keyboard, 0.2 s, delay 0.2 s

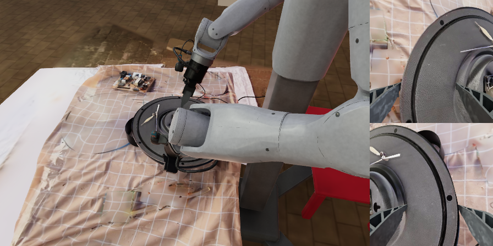R -6 631 743, -38 87 -31, 6 35 93, 76. L -40 627 499, -26 86 43, 18 -40 90, 77. Camera 752, 0 71 71, 100 0 0

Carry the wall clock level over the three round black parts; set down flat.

R> a12 r1 s45 q1 x1 L> a9 f1 s45 q1 x2
